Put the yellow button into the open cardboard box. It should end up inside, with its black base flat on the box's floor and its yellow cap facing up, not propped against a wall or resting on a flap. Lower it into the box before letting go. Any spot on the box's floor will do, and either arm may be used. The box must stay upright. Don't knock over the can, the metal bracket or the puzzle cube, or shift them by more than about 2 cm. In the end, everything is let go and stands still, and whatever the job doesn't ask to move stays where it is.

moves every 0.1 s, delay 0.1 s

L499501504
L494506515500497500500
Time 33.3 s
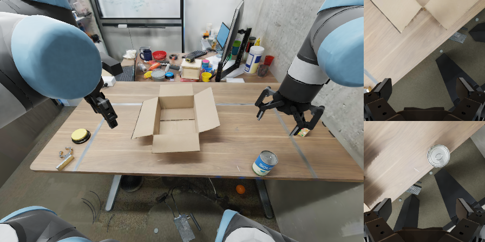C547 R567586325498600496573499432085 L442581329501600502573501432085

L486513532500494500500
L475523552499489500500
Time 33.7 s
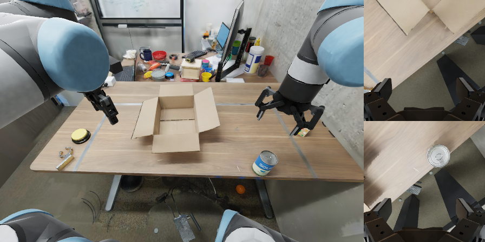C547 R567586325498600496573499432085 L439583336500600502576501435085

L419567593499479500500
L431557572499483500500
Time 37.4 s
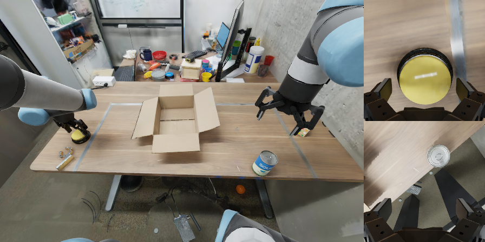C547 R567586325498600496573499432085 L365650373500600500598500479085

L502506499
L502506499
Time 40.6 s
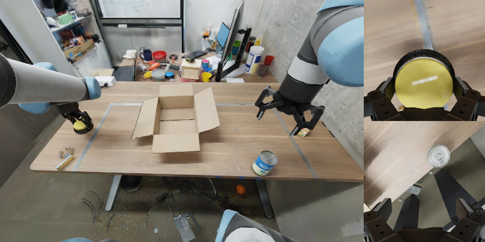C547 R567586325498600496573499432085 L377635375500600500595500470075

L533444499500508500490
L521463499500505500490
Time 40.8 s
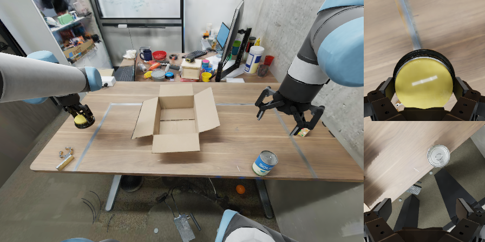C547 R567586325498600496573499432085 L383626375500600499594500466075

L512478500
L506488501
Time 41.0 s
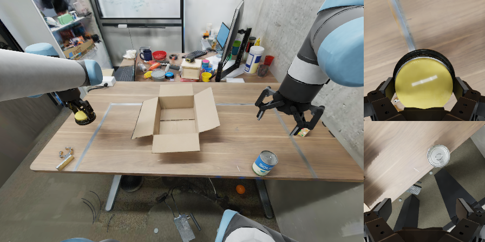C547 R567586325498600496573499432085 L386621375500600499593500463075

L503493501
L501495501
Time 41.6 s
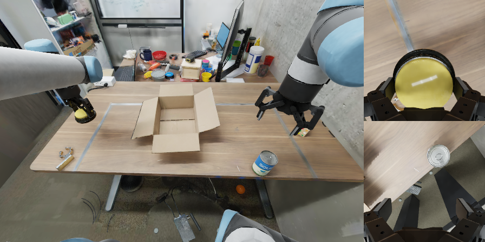C547 R567586325498600496573499432085 L387619375500600499593500463075

hold
hold
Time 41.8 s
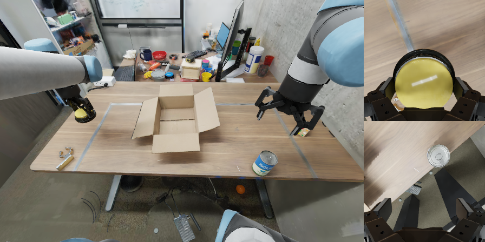C547 R567586325498600496573499432085 L387619375500600500593500462075

hold
L509501505500503500490
L537501518500510500490
L578501534500521500490
L625501547500533500490
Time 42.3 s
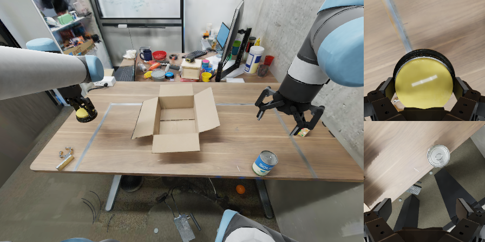C547 R567586325498600496573499432085 L390618377500600500592500460075

L611502540500529500490
L644503539500537500490
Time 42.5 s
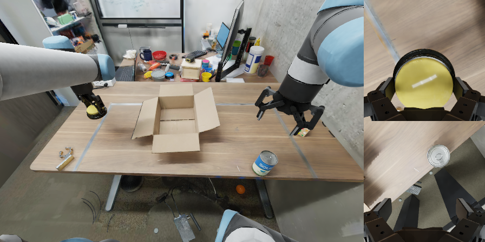C547 R567586325498600496573499432085 L402618382500600500586500449075

L611503526500528500490
L642503521499535500490
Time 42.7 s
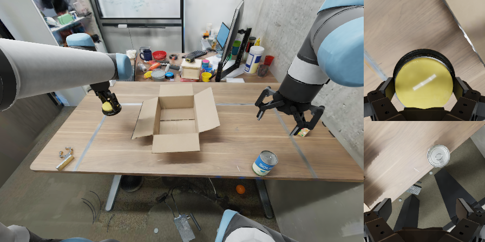C547 R567586325498600496573499432085 L418618387500600500578500438075

L609503513499527500490
L637503507499533500490
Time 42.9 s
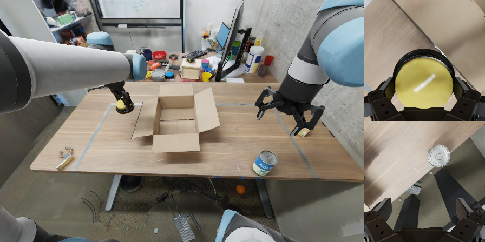C547 R567586325498600496573499432085 L433618390500600501570500428075

L605504502499525500490
L623504495499530500490
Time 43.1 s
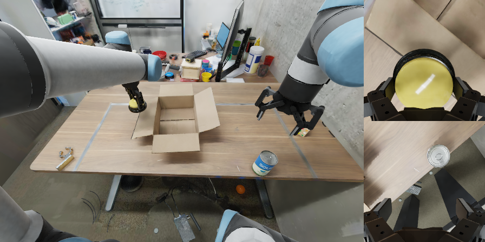C547 R567586325498600496573499432085 L448618391500600500560500420075

L623504488500530500490
L609504486500526500490
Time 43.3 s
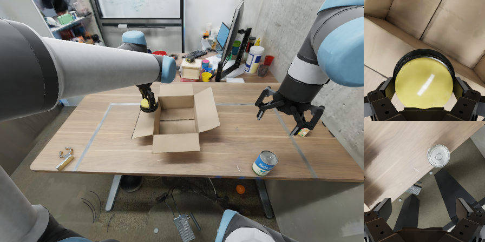C547 R567586325498600496573499432085 L462618391500600500550500414075

L580504487500519500490
L550504491499512500490
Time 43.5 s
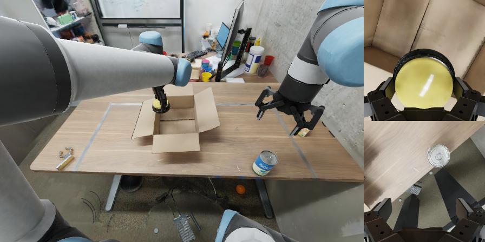C547 R567586325498600496573499432085 L476618389500600501540500408075

L527503495499506500490
L513503498499503501490
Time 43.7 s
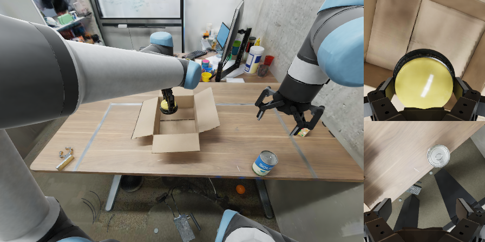C547 R567586325498600496573499432085 L483618388500600501534500406075

L506503499
L502503499
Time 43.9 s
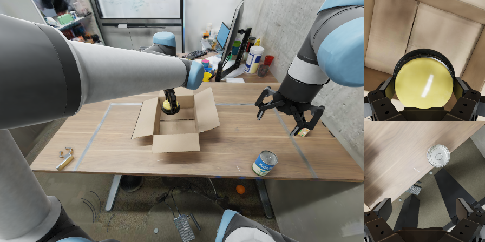C547 R567586325498600496573499432085 L485618388500600500533500406075

L501503500
L500503500
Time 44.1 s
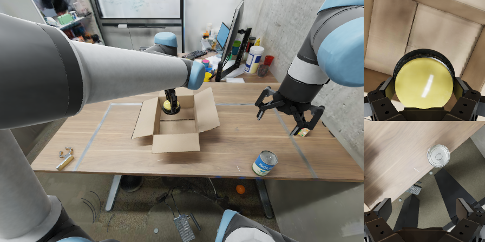C547 R567586325498600496573499432085 L485618388500600500532500405075

L499502500
hold
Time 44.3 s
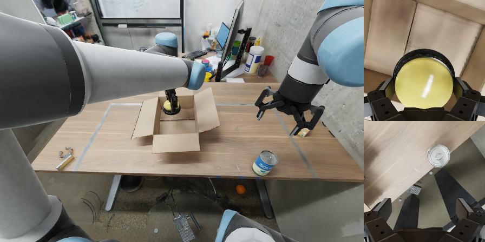C547 R567586325498600496573499432085 L486619388500600500532500405075

hold
hold
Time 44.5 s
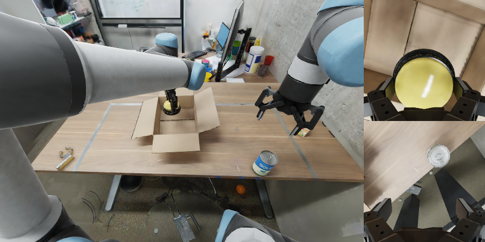C547 R567586325498600496573499432085 L486619388499600500532500405075

hold
L505519503
L515561506
L524603505
L526613502
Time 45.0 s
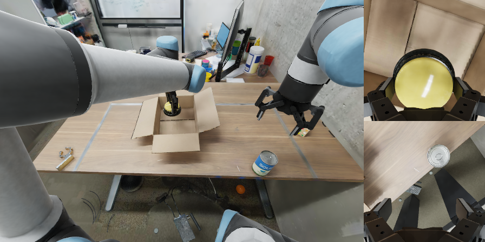C547 R567586325498600496573499432085 L487624388499600500532500405075

L520592500
L513561498
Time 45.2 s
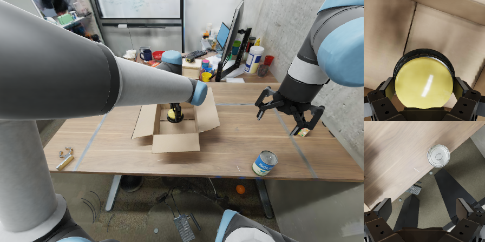C547 R567586325498600496573499432085 L490638389499600500532500405075

L507534498
L504517498
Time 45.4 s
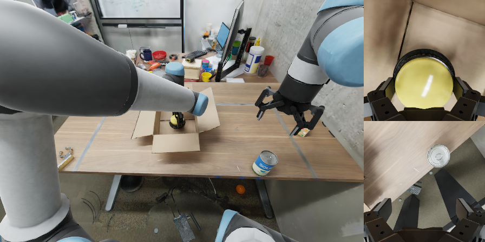C547 R567586325498600496573499432085 L492646389499600500533500405075

L502508498
L501504499
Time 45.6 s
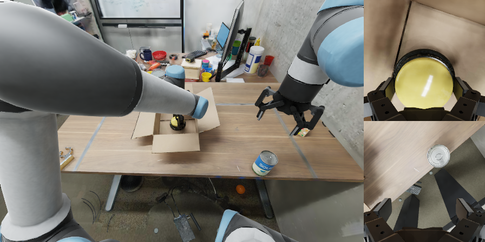C547 R567586325498600496573499432085 L492649389499600500533500405075

L501502499
hold
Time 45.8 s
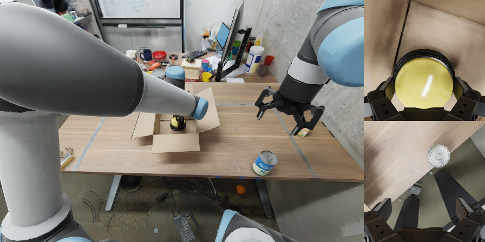C547 R567586325498600496573499432085 L492650389499600500532500405075

hold
L500500500
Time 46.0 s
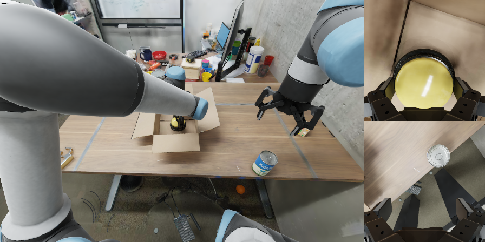C547 R567586325498600496573499432085 L492650389499600500532500405075

L500501500
L500502500
L500503500
L500504500
L500504500
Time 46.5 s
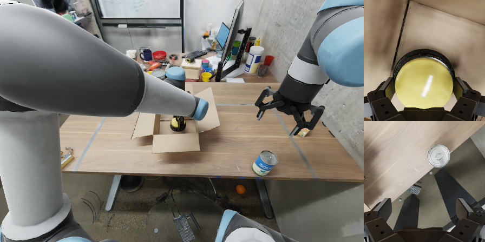C547 R567586325498600496573499432085 L493650389499600500532500405075

L500504500
L500504500
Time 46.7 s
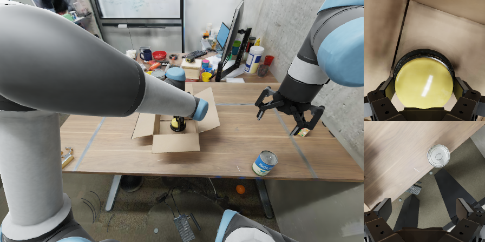C547 R567586325498600496573499432085 L493651389499600500532500405075

L500504500
L500504500
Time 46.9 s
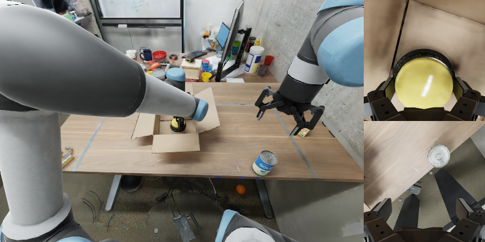C547 R567586325498600496573499432085 L493651389499600500532500405075

L500503500
hold
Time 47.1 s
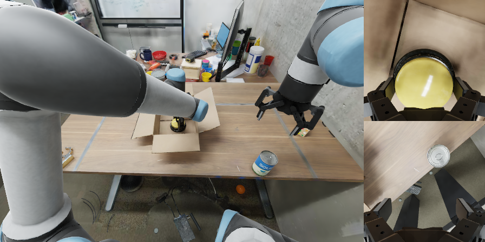C547 R567586325498600496573499432085 L493652389499600500532500405075

hold
hold
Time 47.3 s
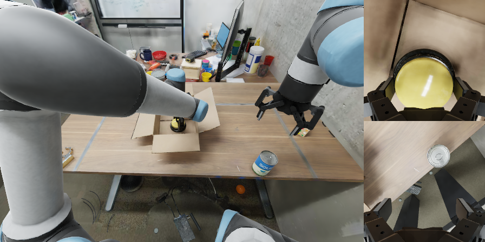C547 R567586325498600496573499432085 L493652389500600500532500405075

hold
L499501500500500500514
L499500500500500500509
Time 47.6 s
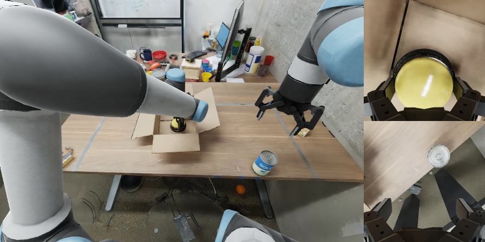C547 R567586325498600496573499432085 L493652389500600500532500405075

L499500500500500500509
L499500500500500500509
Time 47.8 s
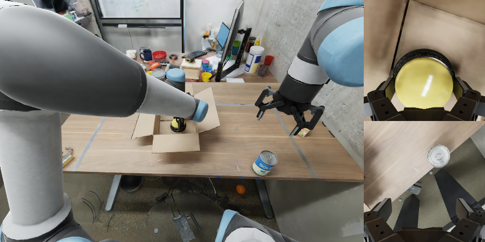C547 R567586325498600496573499432085 L493652389500600500532500405075

L499500500500500500509
hold
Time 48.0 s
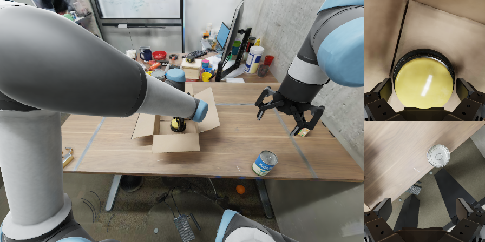C547 R567586325498600496573499432085 L493652389500600500532500405085

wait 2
L501489501
L502462504
L503425505
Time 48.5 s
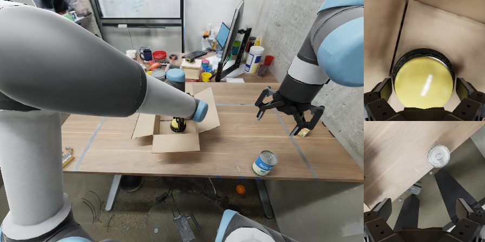C547 R567586325498600496573499432085 L492652389499600500532500405085

L503391504
L500375501
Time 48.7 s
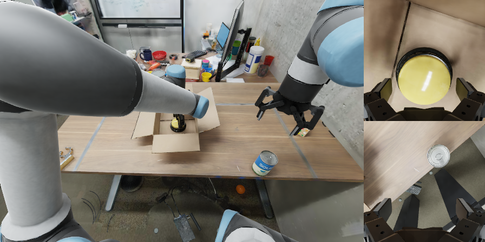C547 R567586325498600496573499432085 L493645389499600499532500405085

L499398499
L497416496
